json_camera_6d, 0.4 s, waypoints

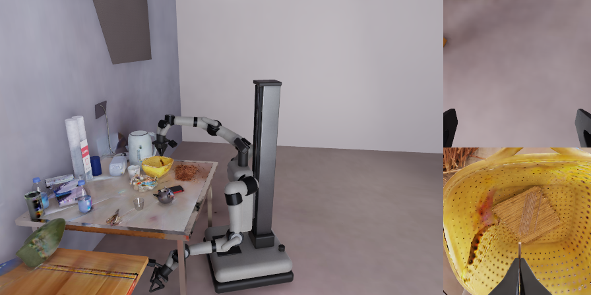R -378 44 1913, -6 94 34, -46 28 -84, 1. L -367 724 1605, -69 72 -4, -18 -12 98, 89. Base. Camera 825, 0 -94 -34
{"right": {"position": [-0.378, 0.044, 1.913], "rotation": [0.887, 0.210, -0.411, -0.457, 0.280, -0.844], "gripper": 0.001}, "left": {"position": [-0.367, 0.724, 1.605], "rotation": [-0.700, -0.680, -0.216, -0.182, -0.123, 0.976], "gripper": 0.089}, "base": [0.000, 0.000, 0.000]}

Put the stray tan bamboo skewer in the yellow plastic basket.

{"right": {"position": [-0.385, 0.083, 1.933], "rotation": [0.846, 0.201, -0.494, -0.533, 0.280, -0.799], "gripper": 0.000}, "left": {"position": [-0.367, 0.724, 1.605], "rotation": [-0.700, -0.680, -0.216, -0.182, -0.123, 0.976], "gripper": 0.089}, "base": [0.000, 0.000, 0.001]}
